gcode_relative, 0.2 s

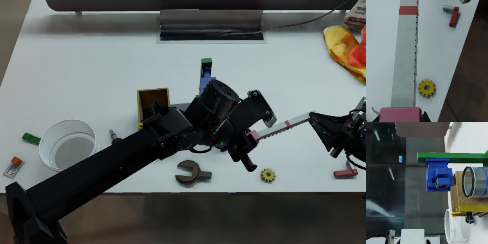R 389 -267 236, 59 80 -6, -4 -5 -100, 14. L 334 -127 234, 29 -69 -67, -89 -45 7, 22. Camera -4 -5 852, 51 4 -86, 6 -100 0

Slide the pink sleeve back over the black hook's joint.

T1 G91 G1 X0.3 Y0.3 Z0.0 A0.0 B0.0 C0.0 S0.0
T2 G91 G1 X-0.5 Y2.0 Z0.8 A0.0 B0.0 C0.0 S0.0
